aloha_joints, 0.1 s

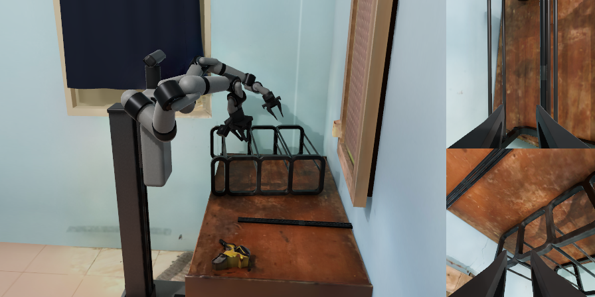R joints 33 138 92 -128 -33 -66 -15, 363 -74 345, 27 19 -94, -78 62 -10, 22. L joints 26 130 18 -88 54 -33 -44, 510 444 294, 50 -37 -79, -86 -12 -49, 30. Camera 456 -1689 893, -10 93 -34, 99 11 0
[0.450, 2.269, 0.313, -1.533, 0.937, -0.571, -0.769, 0.33, 0.583, 2.411, 1.600, -2.230, -0.584, -1.149, -0.260, 0.24]

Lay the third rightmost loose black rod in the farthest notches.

done
